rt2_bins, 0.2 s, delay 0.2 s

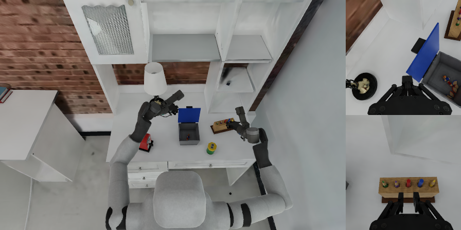R 569 -370 136, 74 18 -65, 24 -97 0, 18. L 602 -23 268, 56 -51 -65, -79 -55 -25, 0. Camera -96 25 1195, 57 -2 -82, -2 -100 1

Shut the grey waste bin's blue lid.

0 128 128 128 128 128 128 192 143 113 117 128 128 128 255
